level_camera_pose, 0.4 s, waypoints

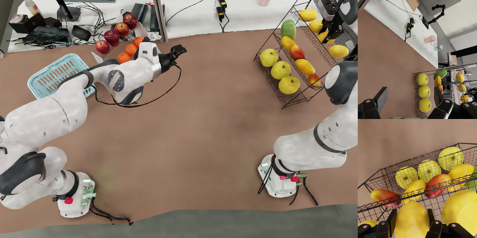R 680 760 754, 2 100 -4, -1 4 100, 51. L -10 703 600, 56 48 68, 56 -82 12, 78. Camera 1158, -2 92 40, 100 2 0
R670690439502600496499504600051 L498676400556548568556418512078

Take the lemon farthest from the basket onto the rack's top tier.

R669691437502600496499504600010
